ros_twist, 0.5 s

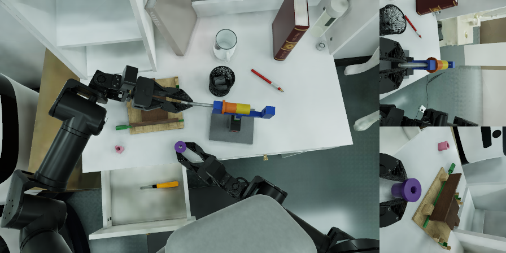R 324 57 27, 65 64 -41, 70 -71 -1, 30. L 429 20 230, -20 -92 -34, -98 21 0, 10. Camera 201 41 1003, 20 -2 -98, -10 -99 0

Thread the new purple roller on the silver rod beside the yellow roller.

right_twist: {linear: {x: -0.031, y: -0.097, z: 0.100}, angular: {x: 0.47, y: 0.27, z: -0.32}}
right_gripper: {position: 0.000}
left_twist: {linear: {x: 0.000, y: 0.000, z: 0.000}, angular: {x: 0.00, y: 0.00, z: 0.00}}
left_gripper: {position: 0.000}
